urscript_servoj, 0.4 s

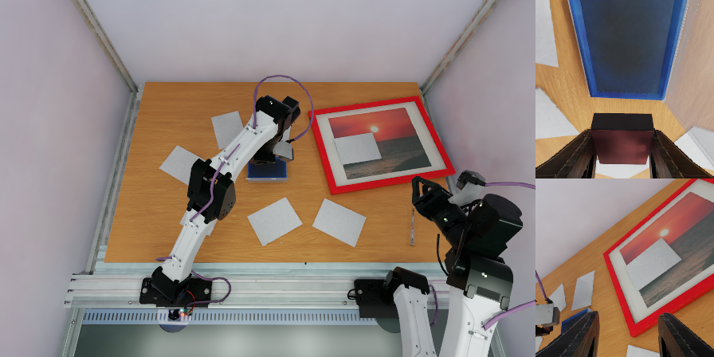R joints -19 33 48 -44 -23 26, 227 -316 279, 89 10 -45, -19 -81 -55, 37. L joints -34 142 139 -93 -13 54, 394 80 96, 6 25 -97, -100 0 -6, 31. Camera -34 54 891, 41 -1 -91, 1 -100 1
servoj([-0.3295, 0.5674, 0.8332, -0.7727, -0.3943, 0.4563]) # right
rq_move(148) # right
servoj([-0.6010, 2.4761, 2.4294, -1.6205, -0.2301, 0.9414]) # left
rq_move(165) # left

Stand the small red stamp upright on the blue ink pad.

rq_move(152) # right
servoj([-0.6028, 2.5026, 2.3915, -1.5767, -0.2433, 1.0777]) # left
rq_move(183) # left
